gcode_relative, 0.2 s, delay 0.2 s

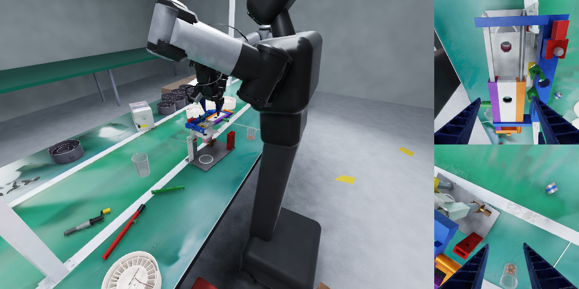R 347 -143 214, 12 21 -97, 43 -89 -14, 51. L 276 56 259, -1 -8 -100, 99 -15 0, 77. Camera -163 769 644, 41 -72 -56, -87 -50 0

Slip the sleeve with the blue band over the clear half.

T1 G91 G1 X12.7 Y-7.9 Z-11.3 A-0.2 B-0.8 C2.8 S51.1
T2 G91 G1 X0.2 Y0.6 Z-0.3 A0.0 B0.0 C0.0 S77.4
